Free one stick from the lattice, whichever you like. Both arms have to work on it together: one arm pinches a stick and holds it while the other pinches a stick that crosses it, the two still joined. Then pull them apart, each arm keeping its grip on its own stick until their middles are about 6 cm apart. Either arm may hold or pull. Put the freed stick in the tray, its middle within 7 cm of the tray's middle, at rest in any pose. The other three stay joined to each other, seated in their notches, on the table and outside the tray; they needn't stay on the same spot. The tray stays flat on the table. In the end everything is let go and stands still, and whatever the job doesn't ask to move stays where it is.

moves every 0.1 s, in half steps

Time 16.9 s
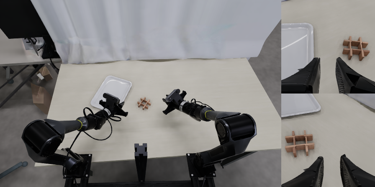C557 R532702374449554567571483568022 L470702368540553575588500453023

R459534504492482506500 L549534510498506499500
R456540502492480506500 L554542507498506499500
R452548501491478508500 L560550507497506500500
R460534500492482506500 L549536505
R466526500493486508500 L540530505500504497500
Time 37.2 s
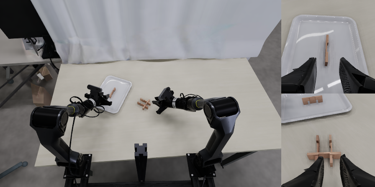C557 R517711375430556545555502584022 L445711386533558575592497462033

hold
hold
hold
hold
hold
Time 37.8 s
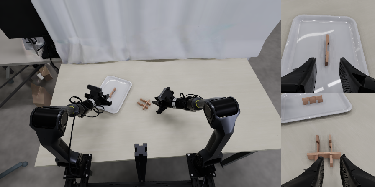C557 R517711375430556545555502584022 L445711385532558575592498462033

done
